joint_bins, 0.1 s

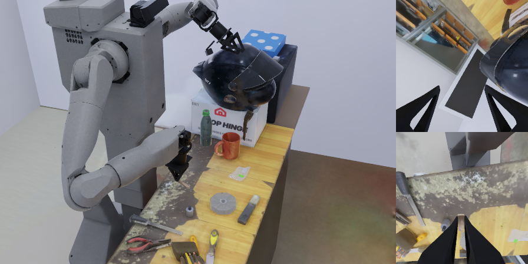R joints -20 -54 57 131 41 15 94, 282 -141 109, -10 0 -100, 16 99 -2, 13. L joints 77 77 -55 -149 -30 18 86, 415 223 535, 78 1 -62, -40 78 -49, 89. Camera 855 -1446 1308, -29 77 -56, 94 35 0

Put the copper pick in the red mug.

117 130 137 125 117 117 127 0 128 128 128 128 128 128 128 251
